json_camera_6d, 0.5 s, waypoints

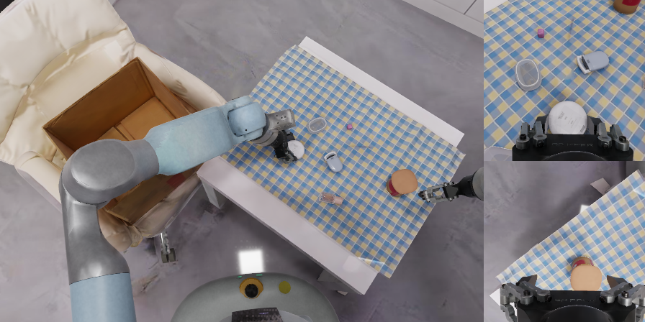R 474 68 944, -4 12 99, -96 26 -7, 103. L 151 -32 1116, 50 20 84, 10 95 -29, 58. Camera 1075, 0 -28 -96
{"right": {"position": [0.474, 0.068, 0.944], "rotation": [0.271, 0.957, -0.106, -0.962, 0.265, -0.071], "gripper": 0.103}, "left": {"position": [0.151, -0.032, 1.116], "rotation": [0.862, -0.224, -0.454, 0.096, 0.953, -0.287], "gripper": 0.058}}

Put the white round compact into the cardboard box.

{"right": {"position": [0.474, 0.068, 0.945], "rotation": [0.271, 0.957, -0.106, -0.962, 0.264, -0.072], "gripper": 0.103}, "left": {"position": [0.122, -0.059, 1.018], "rotation": [0.859, -0.226, -0.459, 0.098, 0.953, -0.286], "gripper": 0.016}}
